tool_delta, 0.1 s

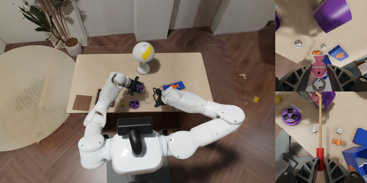R 151 1094 510, -17 93 32, 73 -10 67, 12. L 39 1119 614, 70 71 5, 29 -35 89, 25. Camera 1251, 0 88 47, 100 0 0

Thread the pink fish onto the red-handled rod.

R500500500500500500488 L497500501500501499489
